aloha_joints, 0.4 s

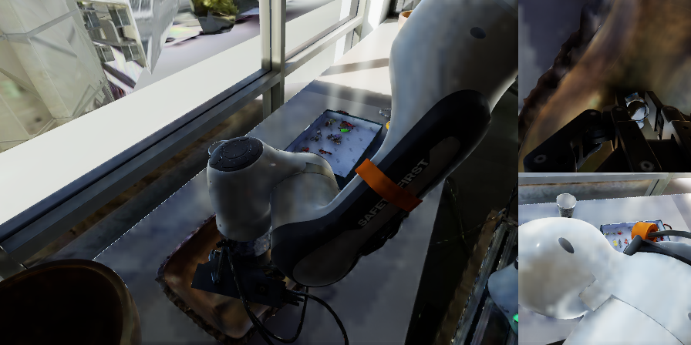R joints 43 22 0 -122 -2 144 105, 421 391 24, 0 -1 -100, 87 49 -1, 24. Camera 203 568 574, 54 -53 -66, -72 -69 -4
[0.747, 0.385, -0.001, -2.126, -0.042, 2.510, 1.832, 0.28]

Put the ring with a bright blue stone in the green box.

[0.719, 0.274, -0.015, -2.158, -0.026, 2.434, 1.770, 0.00]
